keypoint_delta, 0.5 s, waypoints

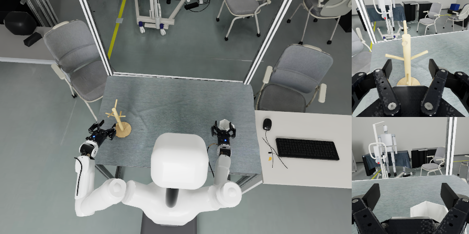R 331 1192 643, 7 -1 100, 100 7 -7, 89. L -356 1099 574, 30 30 91, 95 0 -31, 72. Camera 1362, 2 87 49, 100 -3 0

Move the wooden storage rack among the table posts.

L509516552497501501506501499
